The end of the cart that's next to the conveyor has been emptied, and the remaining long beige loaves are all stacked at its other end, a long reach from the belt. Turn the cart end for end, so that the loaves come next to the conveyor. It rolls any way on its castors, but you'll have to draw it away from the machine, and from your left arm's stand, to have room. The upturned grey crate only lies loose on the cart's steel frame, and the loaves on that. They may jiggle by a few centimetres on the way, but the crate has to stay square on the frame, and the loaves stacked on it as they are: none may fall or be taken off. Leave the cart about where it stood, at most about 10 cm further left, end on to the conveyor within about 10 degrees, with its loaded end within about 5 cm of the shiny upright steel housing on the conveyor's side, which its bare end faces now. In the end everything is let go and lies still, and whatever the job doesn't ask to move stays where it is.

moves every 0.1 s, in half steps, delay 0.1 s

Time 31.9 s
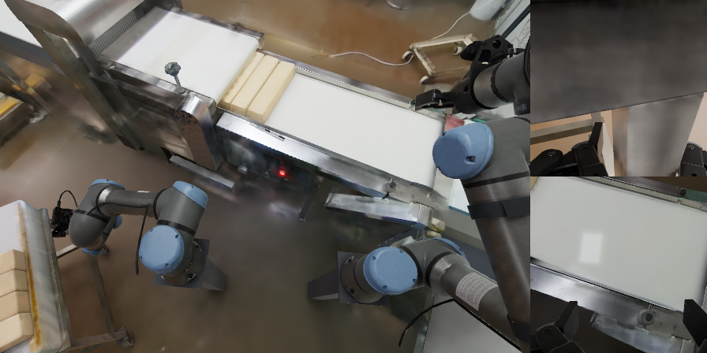C563 R611626365504587549600501491088 L235822338410535476475500597053

L493500491
L493500491
L493500491
L495500491500498500500
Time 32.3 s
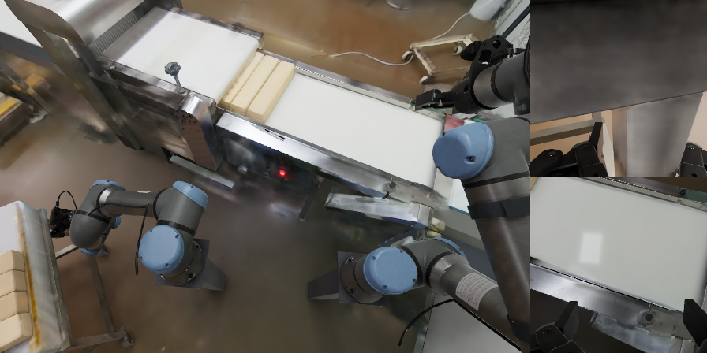C563 R611626365504587549600501491088 L234822337410535476474501597053

L495500491
L495500491
L495500491500496500500
L494500489
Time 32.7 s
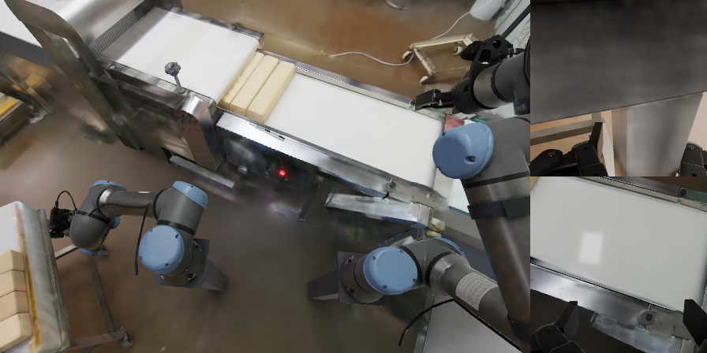C563 R611626365504587549600501491088 L233822337410535475474501597053

L494500489
L495500491
L493500491
L495500491
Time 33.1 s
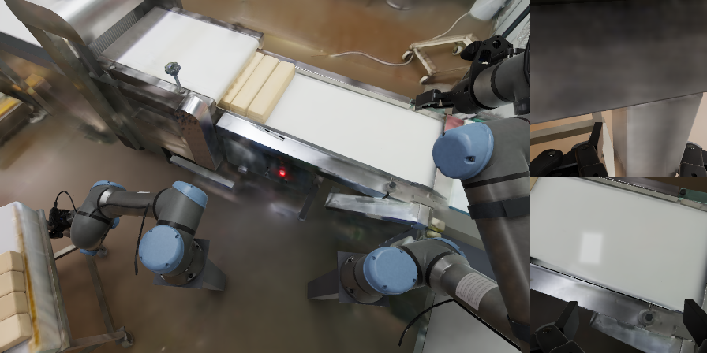C563 R611626365504587549600501491088 L232822336410535474473500596053

L495500491
L497500492
L497500492
L499500494
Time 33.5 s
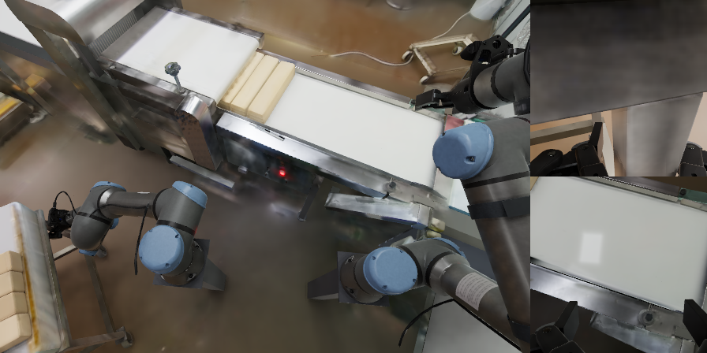C563 R611626365504587549600501491088 L231822335410535474473500596053

L499500494
L499500494
L499500494
L499500494
L499500494
L510500499500498500535
L519500505500498500536
L555474516500498500535
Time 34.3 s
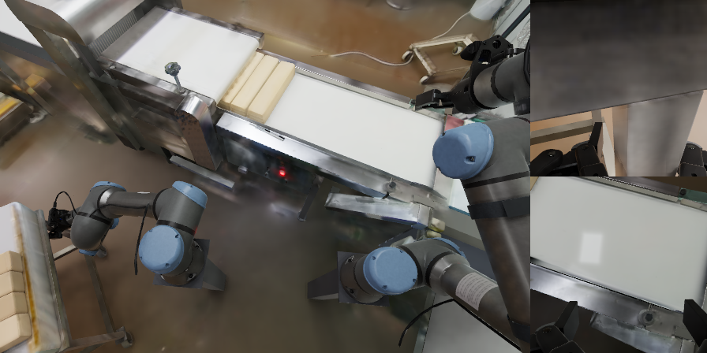C563 R611626365504587549600501491088 L231822335410535474473500596053

L581442531500500500524
L602420534500500502512
L600420534
L595424514501508496500
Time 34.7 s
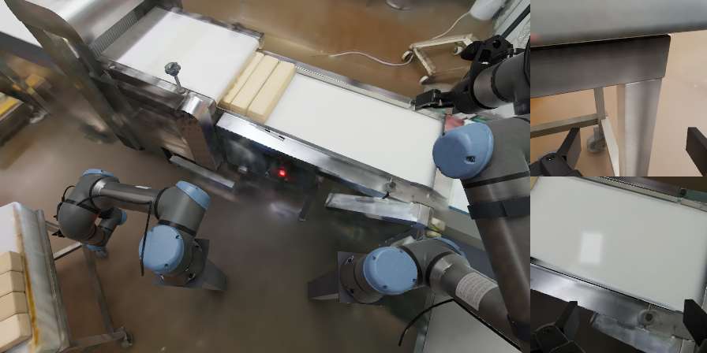C563 R611626365504587549600501491088 L245815339410536473472501596088

L588426495503518490500
L580426470504530485500
L577428458504534483500
L576428451503538479500
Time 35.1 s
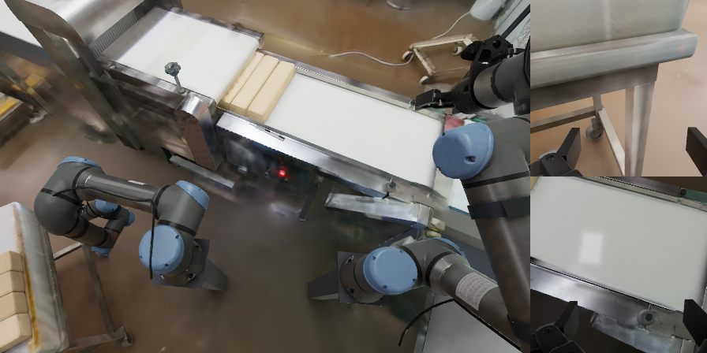C563 R611626365504587549600501491088 L264800338410542485484501599088

L576428452501538480500
L576428452499538480500
L578430452499538480500
L578428450497538480500
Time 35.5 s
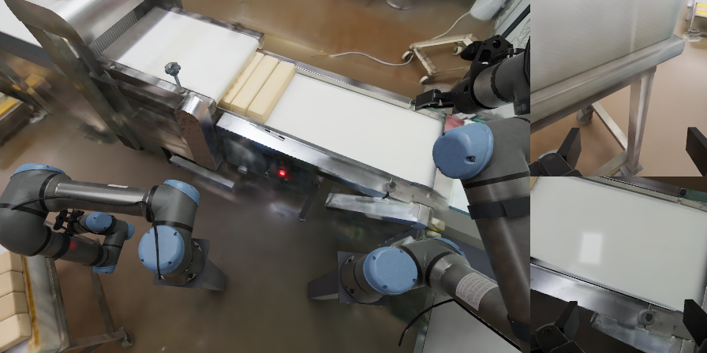C563 R611626365504587549600501491088 L278788329416554507509501600088

L578428450497538480500
L578430450495538482500
L578430450493538481500
L578430450491538483500
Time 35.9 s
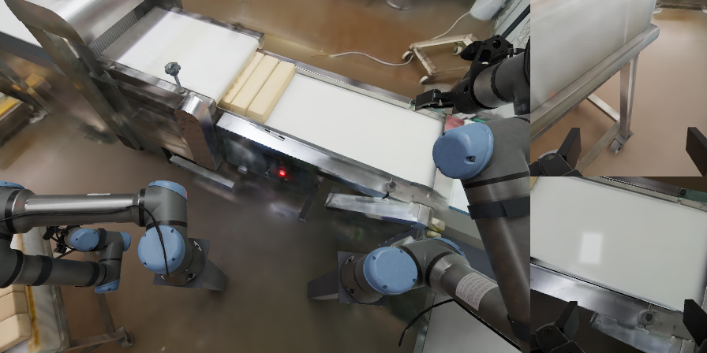C563 R611626365504587549600501491088 L293775320428565525533500594088

L578428450491538481500
L580430450491538483500
L580430450489538483500
L580430450488538486500
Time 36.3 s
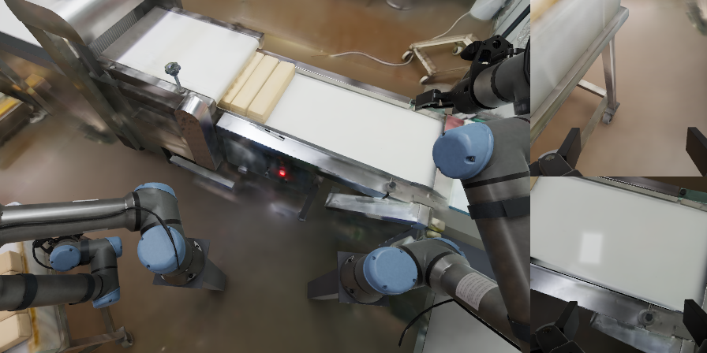C563 R611626365504587549600501491088 L308763311444574537555500584088

L579430448486538486500
L550454466491524491500
L520480487495510497500
hold
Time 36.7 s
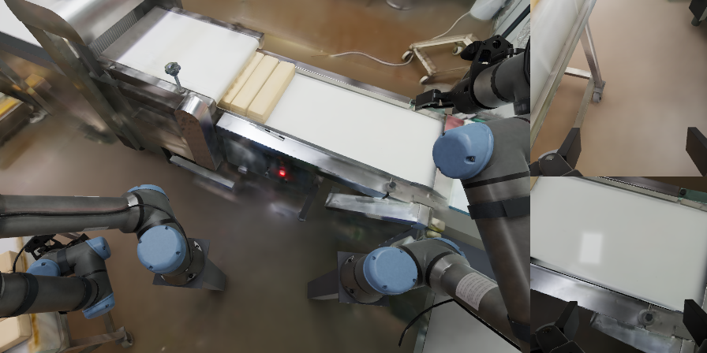C563 R611626365504587549600501491088 L320753303458581541570500571088

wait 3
L501506490500498498500
L506526461503494492500
L519552420506488483500
L534578384511482476500
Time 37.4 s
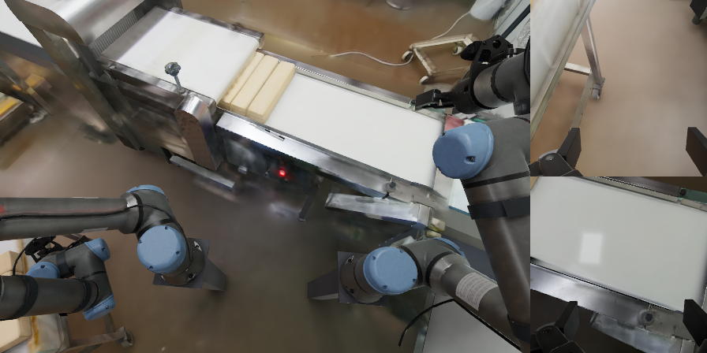C563 R611626365504587549600501491088 L320756299460582541568497573088

L555592363516476473500
L576600355524474470500
L595600361530472471500
L609594375537470474500
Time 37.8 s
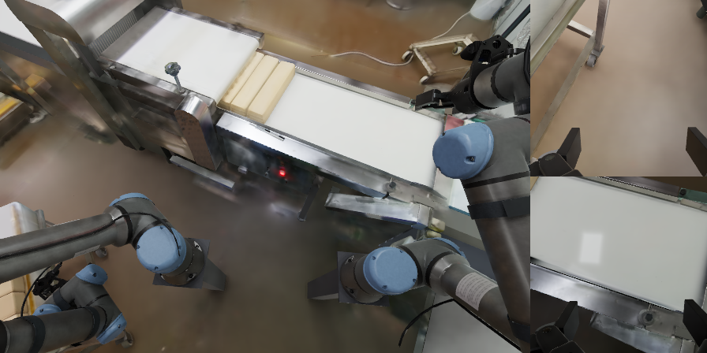C563 R611626365504587549600501491088 L331772275468583546555477580088

L616584396540468482500
L615568418543470488500
L607552442542472496500
L591538458540474500500
